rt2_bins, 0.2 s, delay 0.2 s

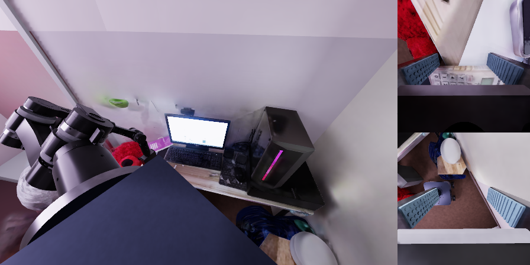R 352 -492 500, 1 -2 -100, 0 -100 2, 84. L 254 632 6, 0 1 -100, 99 16 0, 84. Base. Head 43 43. Camera 94 42 867, 55 50 -67, 68 -74 0

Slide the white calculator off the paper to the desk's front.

0 128 128 128 128 128 128 0 141 108 128 128 128 146 0 128 128 128 128 128
